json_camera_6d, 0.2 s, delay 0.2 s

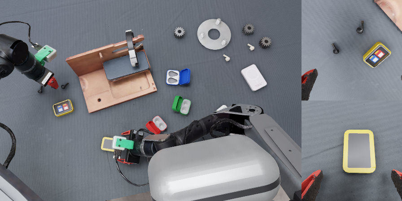R -106 166 981, -67 10 74, 14 -96 25, 80. L -359 -71 916, 0 24 97, 86 50 -12, 98. Camera 1024, 0 -25 -97
{"right": {"position": [-0.106, 0.166, 0.981], "rotation": [-0.733, -0.272, -0.623, 0.142, -0.957, 0.252], "gripper": 0.080}, "left": {"position": [-0.359, -0.071, 0.916], "rotation": [0.512, -0.833, 0.210, 0.859, 0.496, -0.125], "gripper": 0.098}}

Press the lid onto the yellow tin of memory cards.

{"right": {"position": [-0.062, 0.142, 0.926], "rotation": [-0.730, -0.274, -0.626, 0.149, -0.958, 0.244], "gripper": 0.099}, "left": {"position": [-0.359, -0.070, 0.916], "rotation": [0.512, -0.833, 0.211, 0.859, 0.496, -0.125], "gripper": 0.099}}
